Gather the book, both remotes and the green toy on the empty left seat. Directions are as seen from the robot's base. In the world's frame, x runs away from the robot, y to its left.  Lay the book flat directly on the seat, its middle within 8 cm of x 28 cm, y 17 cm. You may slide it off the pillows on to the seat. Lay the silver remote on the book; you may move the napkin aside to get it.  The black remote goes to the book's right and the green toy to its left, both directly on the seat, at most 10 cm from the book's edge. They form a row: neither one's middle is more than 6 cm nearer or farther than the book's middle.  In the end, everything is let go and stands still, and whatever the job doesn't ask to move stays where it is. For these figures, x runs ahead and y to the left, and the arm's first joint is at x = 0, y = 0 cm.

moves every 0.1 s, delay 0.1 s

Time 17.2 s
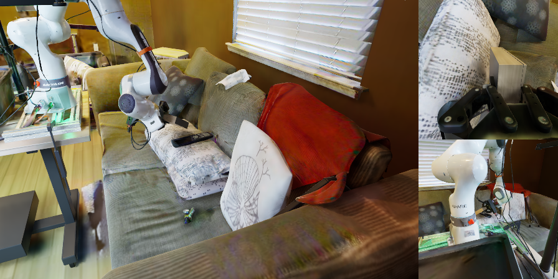C529 R448632547527554580525416548034e384490522

R454484536504489498490
R461484531503491498490
R460485532504490498490
R459486533504490498490
R455488536504489498490
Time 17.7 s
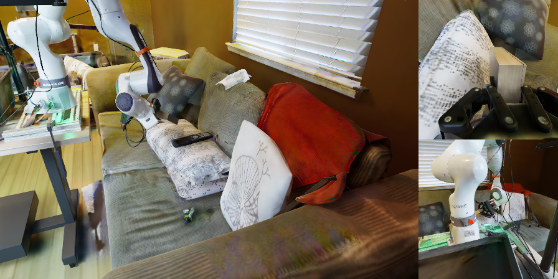C529 R435633557517553583520416550034e383488524

R462488531504491498490
R462490532504491498490
R462491532503490497490
R458493535503489497490
R464493530503491498490
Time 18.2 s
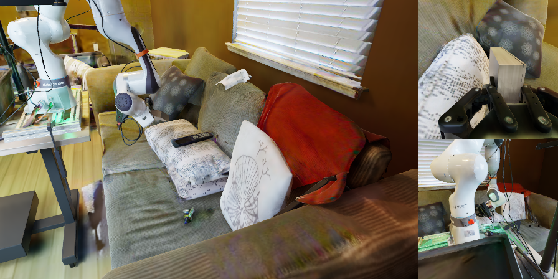C529 R423634567508551586515414549034e384487527

R464496531503491498490
R463499531502491498490
R460503534502490498490
R465503529502491498490
R464505530502491499490
